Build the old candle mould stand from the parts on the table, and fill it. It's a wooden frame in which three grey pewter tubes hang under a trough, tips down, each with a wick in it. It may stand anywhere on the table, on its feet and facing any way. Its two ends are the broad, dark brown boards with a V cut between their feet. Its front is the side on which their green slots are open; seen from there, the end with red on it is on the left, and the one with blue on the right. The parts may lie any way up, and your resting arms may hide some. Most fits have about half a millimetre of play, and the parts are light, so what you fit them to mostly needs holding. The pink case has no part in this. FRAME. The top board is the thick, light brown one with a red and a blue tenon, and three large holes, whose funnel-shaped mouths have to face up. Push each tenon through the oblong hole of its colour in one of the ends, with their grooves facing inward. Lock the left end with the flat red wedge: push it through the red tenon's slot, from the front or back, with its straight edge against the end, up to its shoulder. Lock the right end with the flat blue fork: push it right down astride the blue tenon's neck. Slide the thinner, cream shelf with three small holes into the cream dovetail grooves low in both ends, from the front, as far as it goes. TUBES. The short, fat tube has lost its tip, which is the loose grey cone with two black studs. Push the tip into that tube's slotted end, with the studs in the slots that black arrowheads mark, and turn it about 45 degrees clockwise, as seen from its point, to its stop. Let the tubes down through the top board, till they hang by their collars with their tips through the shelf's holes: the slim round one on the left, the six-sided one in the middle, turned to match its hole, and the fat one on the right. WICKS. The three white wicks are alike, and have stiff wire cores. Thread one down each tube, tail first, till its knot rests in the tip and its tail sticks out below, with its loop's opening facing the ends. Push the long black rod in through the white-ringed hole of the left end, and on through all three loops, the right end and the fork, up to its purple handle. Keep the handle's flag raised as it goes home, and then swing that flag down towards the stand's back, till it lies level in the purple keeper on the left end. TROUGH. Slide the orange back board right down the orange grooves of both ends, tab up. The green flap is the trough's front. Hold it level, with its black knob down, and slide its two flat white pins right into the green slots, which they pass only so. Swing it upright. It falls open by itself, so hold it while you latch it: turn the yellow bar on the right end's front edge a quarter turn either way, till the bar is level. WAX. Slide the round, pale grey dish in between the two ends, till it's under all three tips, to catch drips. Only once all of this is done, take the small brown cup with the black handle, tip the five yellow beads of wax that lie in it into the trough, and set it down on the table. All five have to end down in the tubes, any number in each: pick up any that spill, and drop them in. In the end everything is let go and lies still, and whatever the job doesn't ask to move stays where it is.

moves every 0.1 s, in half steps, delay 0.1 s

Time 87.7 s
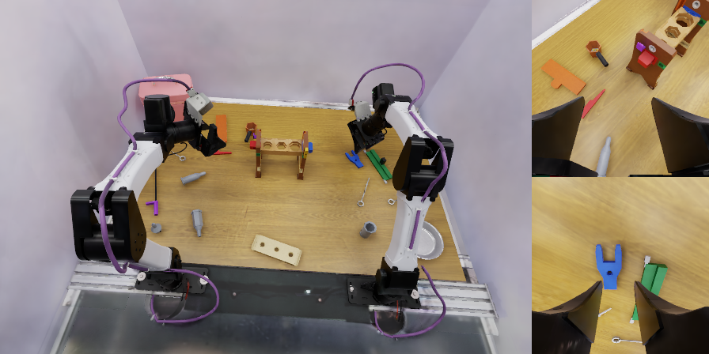C557 R586699410485594530590501543043 L461662393570539559564500423087

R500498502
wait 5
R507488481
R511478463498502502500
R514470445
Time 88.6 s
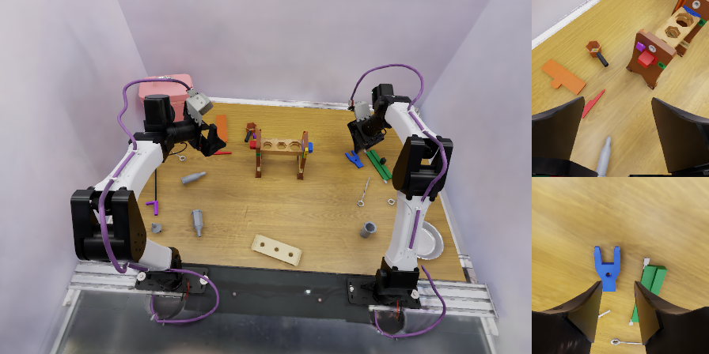C557 R587701409485594529590501544043 L461662393570539559564500423087

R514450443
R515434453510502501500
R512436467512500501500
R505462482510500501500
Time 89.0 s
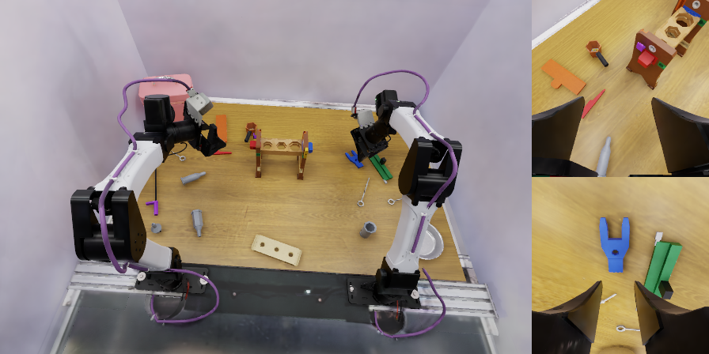C557 R588698400485595526590502543043 L461662393570539559564500423087

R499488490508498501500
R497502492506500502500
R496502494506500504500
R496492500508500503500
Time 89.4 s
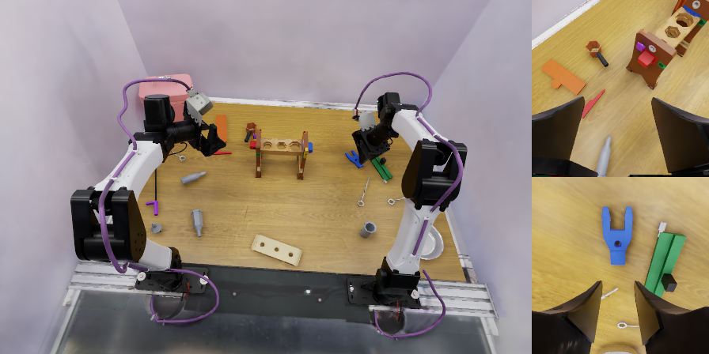C557 R588700397485595526590502543043 L461662393570539559564500423087

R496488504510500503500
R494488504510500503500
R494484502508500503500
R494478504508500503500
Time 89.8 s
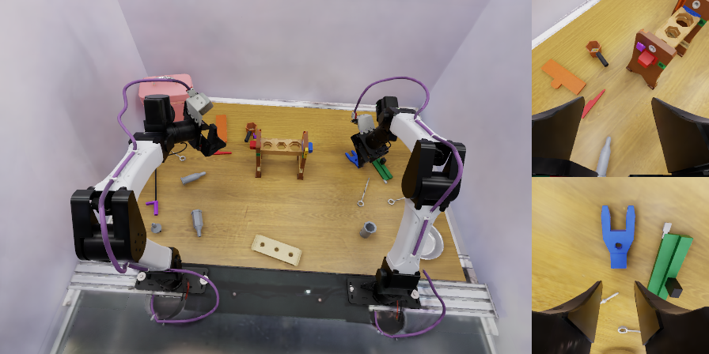C557 R588702397485595526590502543043 L461662393570539559564500423087

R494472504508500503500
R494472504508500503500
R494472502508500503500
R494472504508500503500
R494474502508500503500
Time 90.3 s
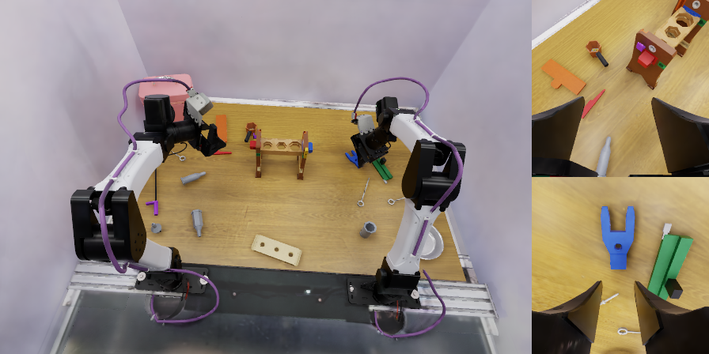C557 R588702397486595527590501543043 L461662393570539559564500423087

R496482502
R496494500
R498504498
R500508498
